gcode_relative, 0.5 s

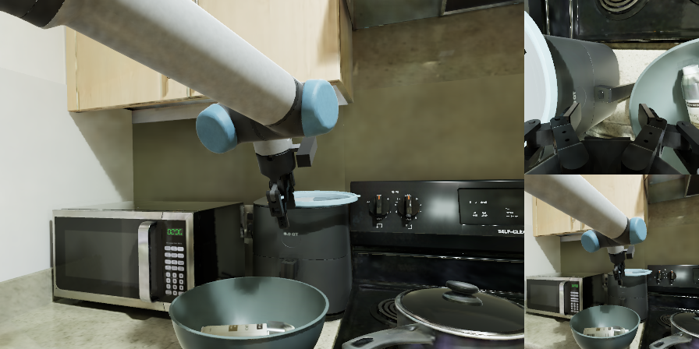R 726 -46 283, 46 0 -89, -88 -8 -46, 66. Camera 11 -291 368, 92 39 0, 39 -92 -2

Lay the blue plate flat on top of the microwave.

G91 G1 X7.7 Y-8.7 Z25.3 A1.5 B-3.2 C-1.6 S66.3
